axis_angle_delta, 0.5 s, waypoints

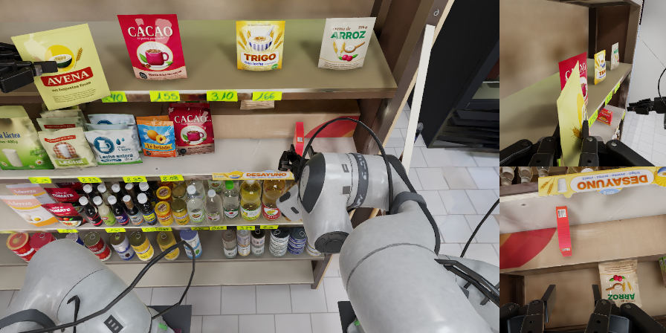R 386 -117 171, 93 2 -37, 3 99 12, 45. L 380 407 458, 45 -85 -27, -88 -47 0, 22. Camera -197 34 872, 61 -2 -80, -3 -100 0

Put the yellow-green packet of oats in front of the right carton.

right position: 0.0 -1.0 -6.0; rotation: 0.67 0.66 0.33 15.4; gripper: 4.4
left position: -4.2 -5.9 -5.0; rotation: -0.72 -0.37 -0.58 3.2; gripper: 0.0
